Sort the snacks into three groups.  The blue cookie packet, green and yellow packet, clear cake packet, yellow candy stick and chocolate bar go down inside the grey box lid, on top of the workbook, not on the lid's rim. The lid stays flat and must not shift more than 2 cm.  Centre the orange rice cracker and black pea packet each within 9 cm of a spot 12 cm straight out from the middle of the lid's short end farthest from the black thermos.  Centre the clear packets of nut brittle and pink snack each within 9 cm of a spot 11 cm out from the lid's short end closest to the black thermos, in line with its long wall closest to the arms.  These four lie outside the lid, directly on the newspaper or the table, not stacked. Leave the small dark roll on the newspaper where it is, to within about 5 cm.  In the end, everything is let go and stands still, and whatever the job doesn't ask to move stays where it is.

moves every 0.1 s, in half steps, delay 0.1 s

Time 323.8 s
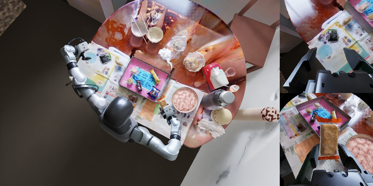C582 R540807273471563572592498539046e542745211 L419797359548584523538503407072e416756306

R520514572515518510500e524562521
R514514582515518510500e523562531
R507516589512516512500e520564542
R494520592508514514500e517564553
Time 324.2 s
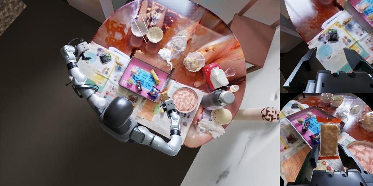C582 R542810288474553581595501531046e546756216 L419797359548584523538503407072e416756306

R483518596506512515500e512562563
R468514603505508516500e506556573
R451512606502504515500e499552584
R436506608500500512500e492544591
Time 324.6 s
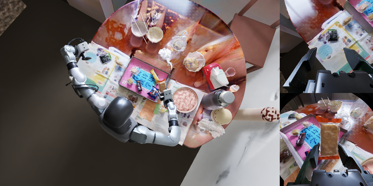C582 R535813307472547584596510526046e547767229 L419797359548584523538503407072e416756306

R420502604496496509500e483534596
R403496600495490508500e474524601
R393494590493488504500e466514602
R381490578491484501500e455506599
